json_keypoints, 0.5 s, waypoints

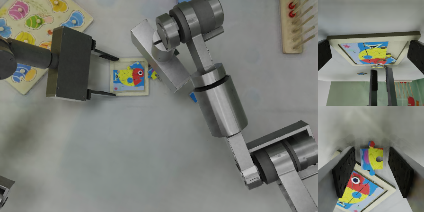R 550 -54 23, 1 4 -100, -80 -60 -4, 39. L 533 74 22, -7 -65 -76, 100 -9 -1, 94. Camera 380 -38 789, 9 -2 -100, -2 -100 2
{"right": {"points": [548.0, -58.9, 142.6, 573.4, -36.0, 23.8, 526.2, -71.8, 21.6]}, "left": {"points": [541.4, 151.9, 113.5, 590.1, 69.0, 21.7, 476.6, 79.7, 22.7]}}

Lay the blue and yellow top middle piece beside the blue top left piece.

{"right": {"points": [548.7, -58.9, 132.3, 572.2, -37.3, 13.1, 526.7, -73.0, 11.6]}, "left": {"points": [541.3, 151.7, 113.4, 590.0, 68.7, 21.8, 476.5, 79.6, 22.6]}}
